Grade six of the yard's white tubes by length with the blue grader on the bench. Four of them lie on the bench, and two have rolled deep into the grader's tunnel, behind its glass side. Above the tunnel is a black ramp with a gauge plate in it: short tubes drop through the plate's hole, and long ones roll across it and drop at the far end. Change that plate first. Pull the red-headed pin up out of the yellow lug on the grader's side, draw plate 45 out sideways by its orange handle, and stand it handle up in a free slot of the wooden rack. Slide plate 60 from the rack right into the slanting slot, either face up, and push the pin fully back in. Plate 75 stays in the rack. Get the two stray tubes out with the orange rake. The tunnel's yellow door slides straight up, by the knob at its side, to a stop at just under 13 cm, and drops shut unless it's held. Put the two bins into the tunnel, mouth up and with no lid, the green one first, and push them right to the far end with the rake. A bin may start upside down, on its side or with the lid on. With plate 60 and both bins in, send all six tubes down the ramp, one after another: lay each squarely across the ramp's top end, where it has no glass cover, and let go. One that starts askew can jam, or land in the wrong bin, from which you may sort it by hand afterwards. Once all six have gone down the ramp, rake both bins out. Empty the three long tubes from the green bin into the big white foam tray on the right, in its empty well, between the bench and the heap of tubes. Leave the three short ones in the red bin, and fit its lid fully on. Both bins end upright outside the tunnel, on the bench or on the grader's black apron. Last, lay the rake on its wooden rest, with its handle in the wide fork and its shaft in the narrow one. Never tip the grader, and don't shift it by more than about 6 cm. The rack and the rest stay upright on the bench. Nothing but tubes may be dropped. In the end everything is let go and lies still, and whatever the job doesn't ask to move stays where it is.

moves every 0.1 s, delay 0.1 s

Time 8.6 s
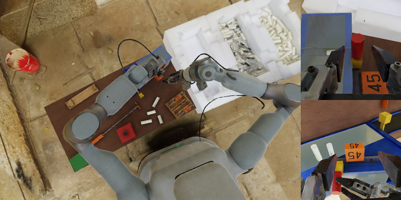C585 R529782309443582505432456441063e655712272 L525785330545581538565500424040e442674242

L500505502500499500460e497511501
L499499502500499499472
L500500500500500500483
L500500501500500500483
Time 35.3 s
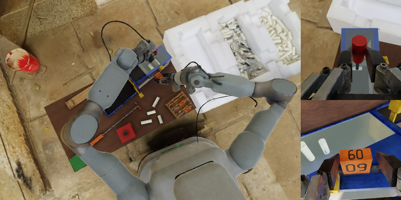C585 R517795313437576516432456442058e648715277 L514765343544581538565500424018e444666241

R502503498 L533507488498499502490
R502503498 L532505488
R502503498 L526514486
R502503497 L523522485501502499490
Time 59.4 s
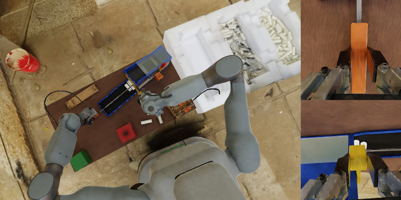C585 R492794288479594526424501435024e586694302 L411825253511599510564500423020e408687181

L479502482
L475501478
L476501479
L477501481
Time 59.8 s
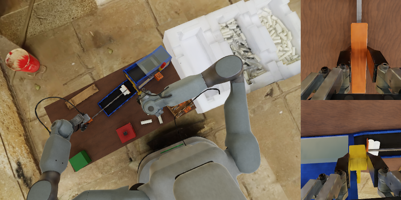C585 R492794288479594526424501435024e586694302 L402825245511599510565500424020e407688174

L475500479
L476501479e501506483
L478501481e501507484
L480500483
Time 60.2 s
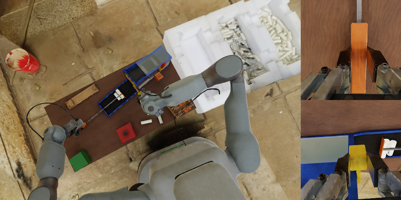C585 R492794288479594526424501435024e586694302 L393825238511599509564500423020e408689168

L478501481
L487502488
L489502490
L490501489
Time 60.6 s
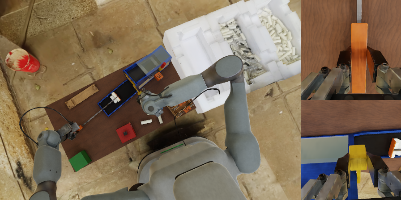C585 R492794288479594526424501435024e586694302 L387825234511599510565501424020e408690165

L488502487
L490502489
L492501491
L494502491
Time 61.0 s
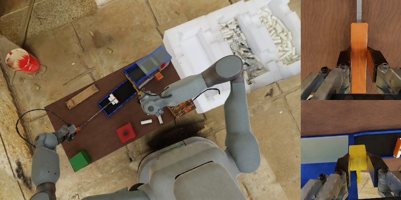C585 R492794288479594526424501435024e586694302 L383825231511599510565501424020e408690164

L495502492
L495501493
L495501492
L495502493
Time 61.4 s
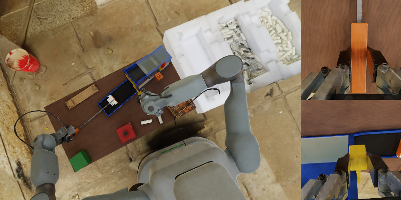C585 R492794288479594526424501435024e586694302 L381825229511599510565501424020e408690163

L496502495
L498502496
L500501497
L500501497
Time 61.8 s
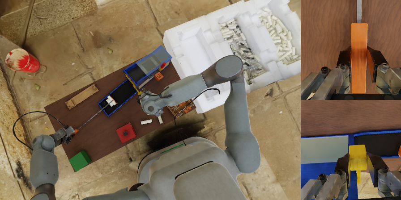C585 R492794288479594526424501435024e586694302 L380825228511599510565501424020e408690163

L500501497
L500501497
L500501497
L500501497
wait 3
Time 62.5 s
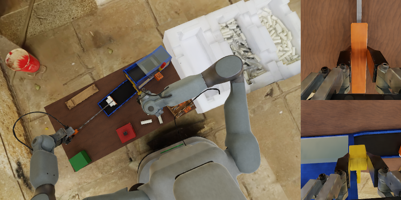C585 R492794288479594526424501435024e586693302 L380825227511599510565500424020e408690162

hold
R499493501 L503490503501500499490
R499486501 L506480505501500498490
R499482501 L503480520501501498490
R499482501 L500483534501502498490
R499487501 L497489529
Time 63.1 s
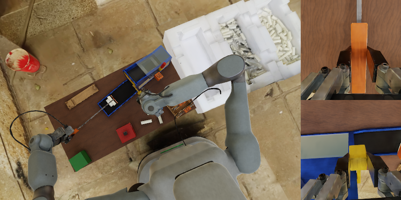C585 R492789288479594526424501435024e586691302 L382819231514599510564498423020e408689162

R499494501 L495496526501502501490
R499498501 L497500529500503501490
R499498501e499491500 L497498539501504501490e499507531
R499498501e499489499 L496499525e500507518
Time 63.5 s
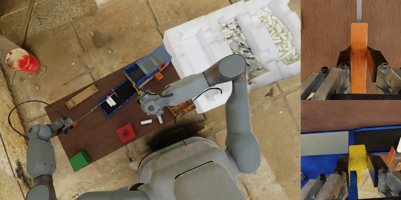C585 R492787288479594526424501435024e586690302 L381817244514599510561499421020e408689173

L496499523500501501490
L496498529499501501490
L496496540500502500490
L495498524
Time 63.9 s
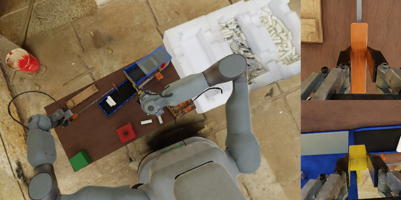C585 R492787288479594526424501435024e586687302 L381816255514599509559499419020e408691183

L493499523499500501490
L494499529499501501490
L496497538e507515531
Re499494500 L494498523e505513518
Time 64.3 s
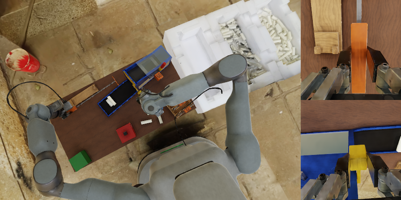C585 R492787288479594526424501435024e586687302 L379815266514599508557499418020e410693194

Re499493499 L495504518
L497507518501500500490
L499507518
L498505513
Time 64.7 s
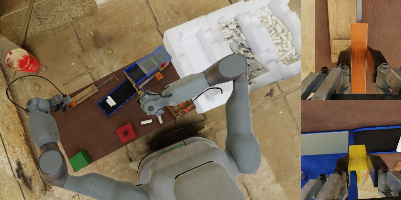C585 R492787288479594526424501435024e585686301 L378817274514599509556500417020e412697202

L498504511
L499503509500501500490
L499503508
L499503507
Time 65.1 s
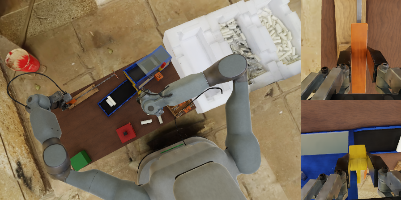C585 R492787288479594526424501435024e585686301 L378818278514599509556500417020e414700207

L500503507
L500502506
L500502507
L500502505
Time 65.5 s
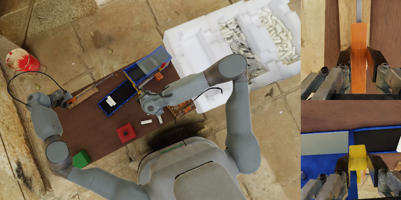C585 R492787288479594526424501435024e585686301 L378819280514599509556500417020e415702209

L500501503
hold
L501500502
L502500502
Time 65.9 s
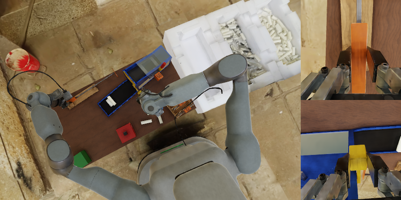C585 R492787288479594526424501435024e585686301 L377819280513599509556500417020e416702210

L502500502
L501501502
L501501502
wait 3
L500507500
L499514500
L499515499
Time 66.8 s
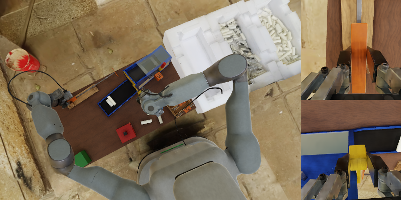C585 R492787288479594526424501435024e585686301 L378821281514599509556500417020e416704211

L498512499
L498506500501499500525
L499502501501500500525
L499500501500500500521
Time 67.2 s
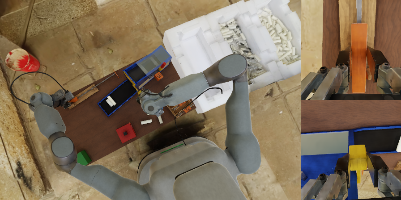C585 R492787288479594526424501435024e585686301 L378825281514599509556500417029e417707212

L498500499500500501507
hold
hold
hold
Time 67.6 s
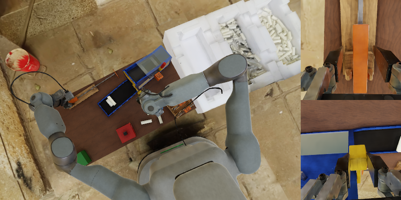C585 R492787288479594526424501435024e585686301 L378825281514599510556500417043e417706212

L499500498
L498479493499501501500
L496458487499503502500
L501461480498508505500
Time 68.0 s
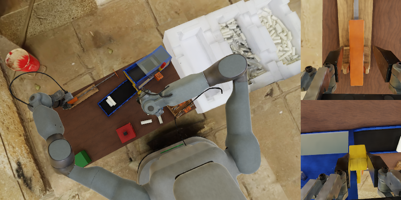C585 R492787288479594526424501435024e585686301 L376820278512599508555500416043e415703209

L511477473496513508500
L517490479497511505500e491484471
L516490479498511505500e492489469
L514489474497513508500
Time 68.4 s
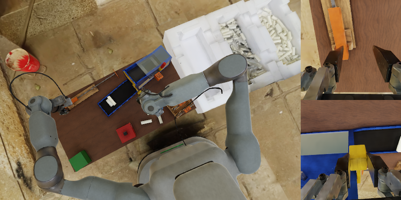C585 R492787288479594526424501435024e585686301 L377811269502600503543502410043e410691196

L513492482498510505500
L515493481498510505500
L509492471498513509500
L511495479499509506500e497498470
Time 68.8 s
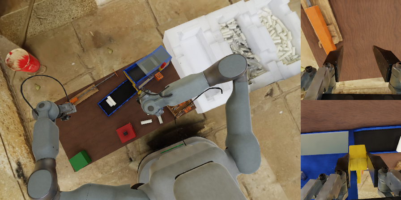C585 R492787288479594526424501435024e585686301 L379807259491600500528502404043e408686184

L514497480500510506500e499502469
L511494474500513509500
L515496465499515510500
L516496467500515510500
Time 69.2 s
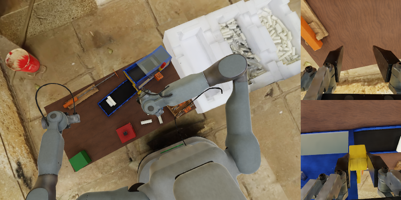C585 R492787288479594526424501435024e585686301 L381804248477597501512504401043e408686169

L517497467500515510531
L516497467500515511531
L516498467501515510527
L517499466501514510511
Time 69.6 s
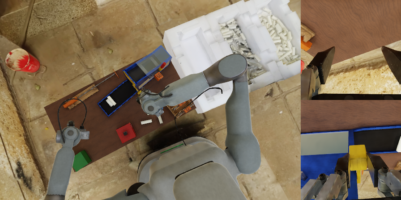C585 R492787288479594526424501435024e585686301 L383802234461592508490504401071e412691148

L516500466502514510511
L517500466503515510507
L513502478502508505505e520500468
L513501479502508505507e519490473
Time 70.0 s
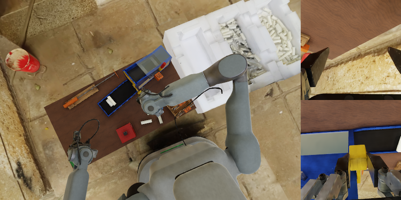C585 R492787288479594526424501435024e585686301 L387802221450584519471504405084e423699125

L508497475503513510506
L511504472501507505500
L512504475502507505507
L509500472505512509506
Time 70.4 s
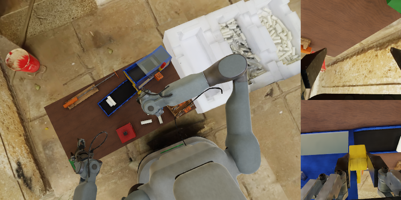C585 R492787288479594526424501435024e585686301 L390801213444577530458504410091e433695113

L510506471501507504500
L509505472502507505507e517477487
L509499473506512509506e520471487
L509507468501506505500
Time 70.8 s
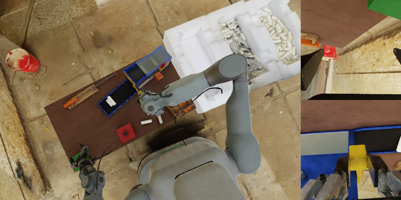C585 R492787288479594526424501435024e585686301 L392799205441568544444505417098e443689104

L506508468502506505500
L507503470506511508500
L505509465502506505500
L505508468502506506500
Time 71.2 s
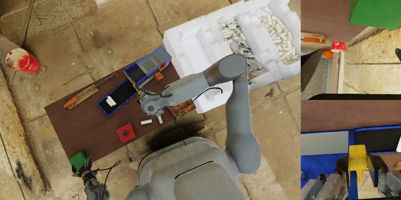C585 R492787288479594526424501435024e585686301 L396801194441559555434504425100e451683100

L508505469506511509500
L505510468502506505500e527510485
L504513469502506505500e531518484
L505509476507509507500
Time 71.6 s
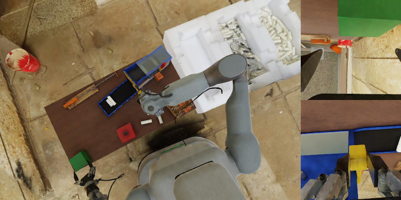C585 R492787288479594526424501435024e585686301 L399802184444550566425502434100e458684096

L504515469504506506500
L501517479502504504500e524527491
L501518489501503502500e528530491
L497516493501501502500
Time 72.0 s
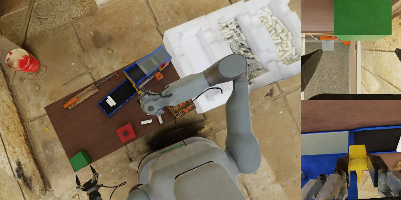C585 R492787288479594526424501435024e585686301 L402807177448541575418501442100e467693092

L498513495502501502500
L500511495e521522496
L500510495e528522495
L497505496501500501500
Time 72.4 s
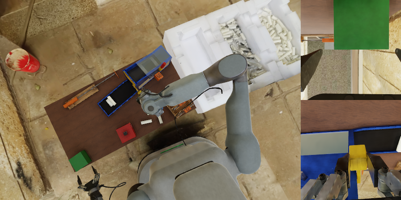C585 R492787288479594526424501435024e585686301 L402812175448539576417500444100e474702090

L496504498
L498506496e520518499
L500507497501501500500e527522499
L497504497
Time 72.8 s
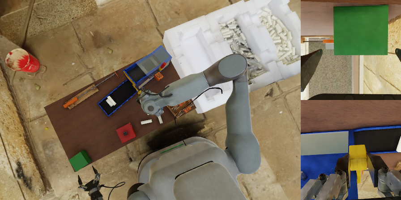C585 R492787288479594526424501435024e585686301 L403814175449538577416501445100e480708090

L496502498
L499501498e507505500
Le507504500
L498500498
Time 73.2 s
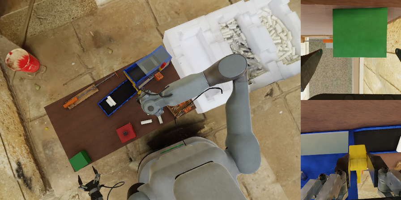C585 R492787288479594526424501435024e585686301 L402815174449537578416501445100e485712090

L498500499
hold
hold
hold
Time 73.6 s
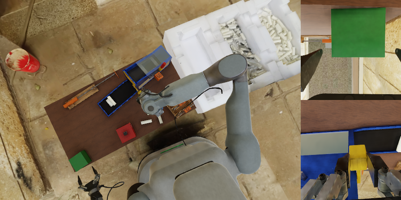C585 R492787288479594526424501435024e585686301 L402815174449537578417501445100e485713090

hold
L494504509500499501500
L488509518500497501500
L487509523e507527507
L488508522e509527508
L486506518
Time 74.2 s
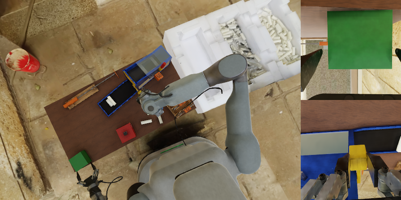C585 R492787288479594526424501435024e585686301 L398819180447537576418500443100e485719092

L486507517
L492505510500499500460
L498502504500499500460e504506502
L502501500500500500460e506503501
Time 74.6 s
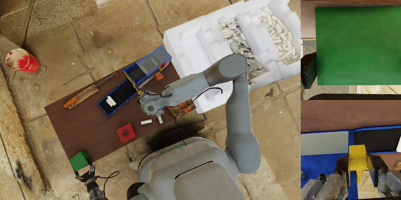C585 R492787288479594526424501435024e585686301 L393821185446536576418500442090e485725094

L502501500500500499460
L501501500499500499460
L501501500499500500460
L502491501494498495490
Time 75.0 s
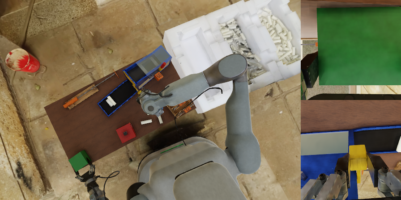C585 R492787288479594526424501435024e585686301 L393821186446537576418500442088e486725094

L503480503489496490490
L505478506487495489490
L506480512489495489490
L506484514490495489490
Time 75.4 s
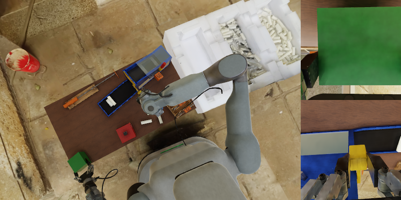C585 R492787288479594526424501435024e585686301 L394817185447556564424502435088e484714091

L504485513490494489490
L505487513490494489490e477484501
L505487513490494489490e474488503
L505490511490493489490
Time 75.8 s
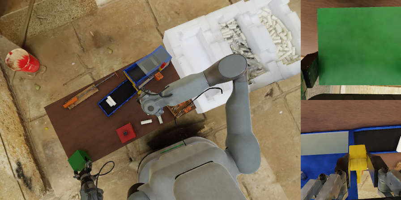C585 R492787288479594526424501435024e585686301 L395814187453574548432504427088e477708090

L503490511491493489490
L502491513492493489490
L500492512493492489490e459496514
L501494511494491488490e452487516
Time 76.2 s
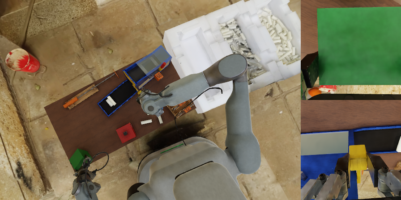C585 R492787288479594526424501435024e585686301 L398812189464588531443505418088e467709094

L500497506492491488490
L499499504493490488490
L498499507495490488490e459484522
L498500505495489487490e458476524
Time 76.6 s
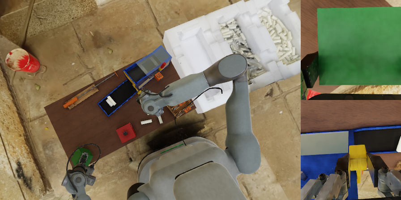C585 R492787288479594526424501435024e585686301 L399811193478596519456508410088e450707101

L497502500494489488490
L497503500495489488490
L497503502496488488490e472488523
L496503503496488488490e473487524
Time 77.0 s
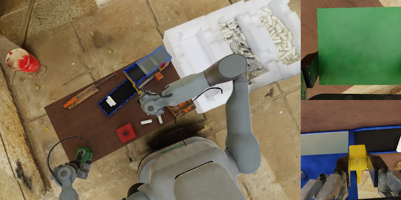C585 R492787288479594526424501435024e585686301 L401812194496599510473509404088e437701110

L497505500495488488490
L497505499496488488490
L498505500496487487490
L497504499497492493490
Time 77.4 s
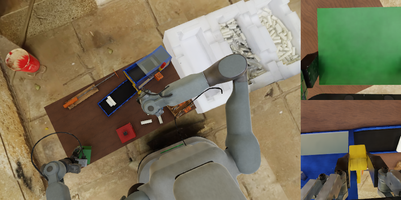C585 R492787288479594526424501435024e585686301 L401813196514599507492508401088e428698119

L496504499497493494490
L502504500497490489490
L498503499497493492490e488493517
L497505497497493493490e488493518
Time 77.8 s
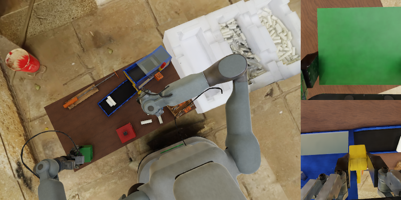C585 R492787288479594526424501435024e585686301 L402814197526596506505505400088e423696126

L501505501497490489490
L498503499497493493490
L496503495497498498490
L500502496
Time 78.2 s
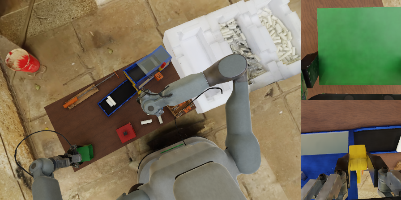C585 R492787288479594526424501435024e585686301 L401815198535593506515501401088e419694132

L501501498
L501501498
L501501498
L502501498
L502501498
L502501498
L502501498
L502501498
hold
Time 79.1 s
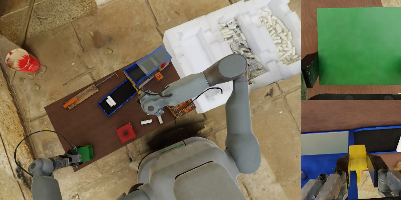C585 R492787288479594526424501435024e585686301 L401816197535593506515500401088e418694132

hold
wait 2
L500506500
L500510500501500499490
L498509499
